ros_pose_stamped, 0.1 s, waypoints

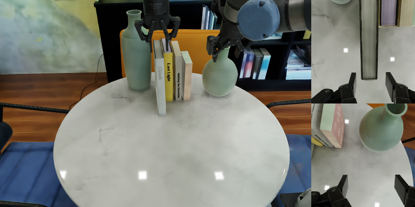R 441 -315 237, 39 -4 -92, 12 -99 9, 70. L 457 -100 272, -1 -4 -100, 1 -100 4, 45. Camera -297 -59 616, 80 -3 -60, -5 -100 -3
right_pose: {position: {x: 0.4413, y: -0.3150, z: 0.2373}, orientation: {x: 0.978, y: 0.068, z: 0.196, w: 0.033}}
right_gripper: {position: 0.0698}
left_pose: {position: {x: 0.4575, y: -0.1004, z: 0.2723}, orientation: {x: 1.000, y: 0.003, z: -0.007, w: 0.021}}
left_gripper: {position: 0.0452}

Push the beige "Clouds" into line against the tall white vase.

right_pose: {position: {x: 0.4826, y: -0.3530, z: 0.2161}, orientation: {x: 0.999, y: 0.021, z: 0.041, w: 0.017}}
right_gripper: {position: 0.0762}
left_pose: {position: {x: 0.3935, y: -0.1041, z: 0.2334}, orientation: {x: 0.992, y: -0.027, z: 0.119, w: 0.010}}
left_gripper: {position: 0.0296}
